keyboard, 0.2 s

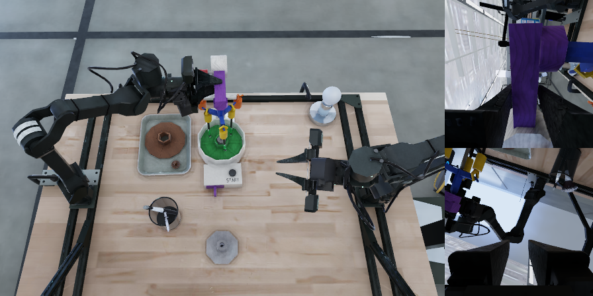R 135 706 274, -95 27 19, -9 34 -94, 23. L -18 714 520, 100 -1 4, 1 100 0, 30. Camera 1020, -1 91 42, 100 1 0

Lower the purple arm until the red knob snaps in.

L> a1 f4 i3 x1
